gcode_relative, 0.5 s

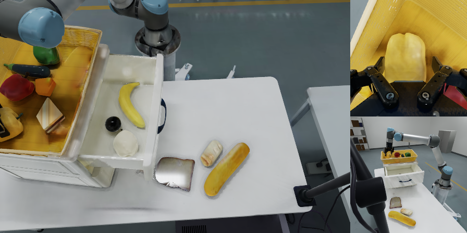R 762 -40 371, 20 4 -98, -56 -82 -15, 84. Camera 832 501 967, -42 -21 -88, -43 90 0

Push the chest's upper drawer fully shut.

G91 G1 X-6.8 Y-0.7 Z32.0 A0.0 B-0.2 C0.0 S83.4
